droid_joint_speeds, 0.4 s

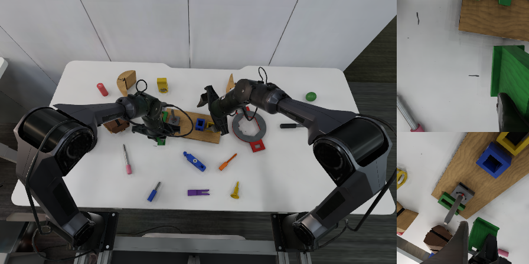R joints 29 108 -72 27 39 75, 347 -33 158, 17 48 -86, -87 -34 -36, 79. L joints -29 113 -65 0 45 -28, 302 136 73, -1 0 -100, 0 -100 0, 14. Camera -12 3 765, 44 -2 -90, 0 -100 2

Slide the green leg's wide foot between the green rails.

[0.00, 0.00, 0.00, 0.00, 0.00, 0.00, 0.19, 0.11, 0.11, -0.12, 0.03, 0.04, 0.29, 1.00]
